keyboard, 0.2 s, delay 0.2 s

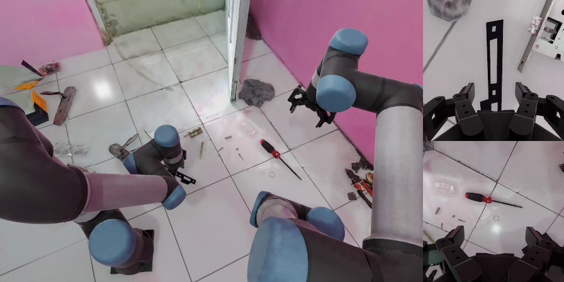R 308 642 474, -2 100 -1, 78 1 -63, 85. L -144 933 405, 0 100 -1, 44 1 90, 58. Camera 956, 0 86 51, 100 0 0

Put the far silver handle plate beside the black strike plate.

L> z25
